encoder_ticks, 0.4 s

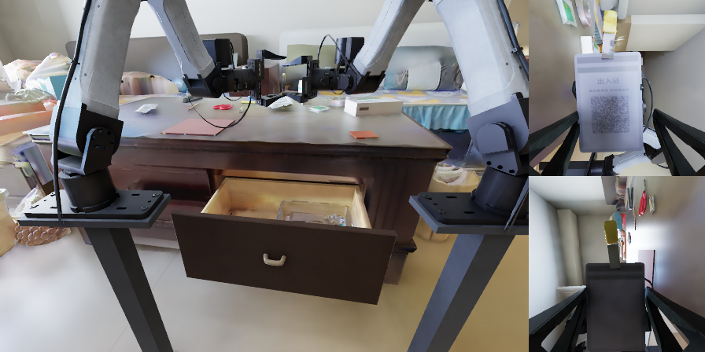R joints 20 126 67 58 -45 90, 469 -7 148, 42 91 -2, -2 -1 -100, 78. L joints -22 120 57 63 44 -90, 430 9 157, 40 -92 1, 0 1 100, 97. Camera -315 8 225, 89 7 -46, 6 -100 -3
2281,3483,2807,2708,1540,3073,78,1797,3414,2700,2768,2553,1019,97

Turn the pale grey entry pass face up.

2281,3483,2807,2707,1540,3073,74,1795,3419,2699,2759,2538,1022,86
